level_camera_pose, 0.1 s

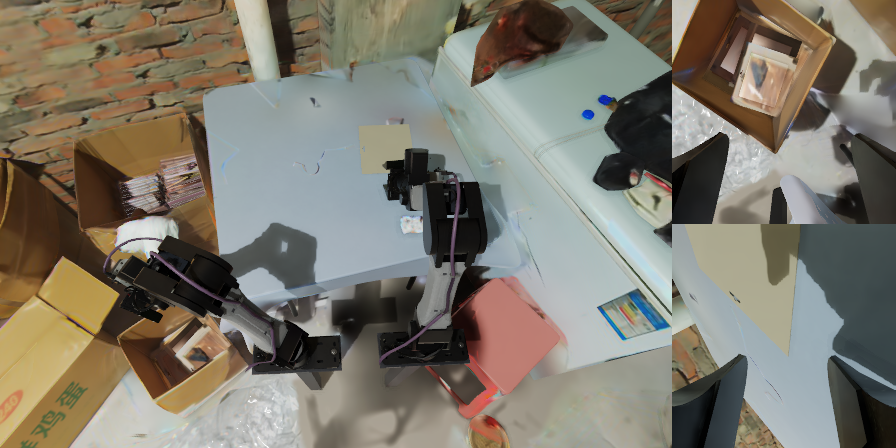R 135 905 651, -7 66 75, 6 75 -66, 56. L -493 986 314, -61 76 21, 33 0 95, 85. Camera 1639, -2 88 48, 100 2 0
R534726413493566575506575434056 L377746329439576521533500595085

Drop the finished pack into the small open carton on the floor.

R535713406494570571506571430072
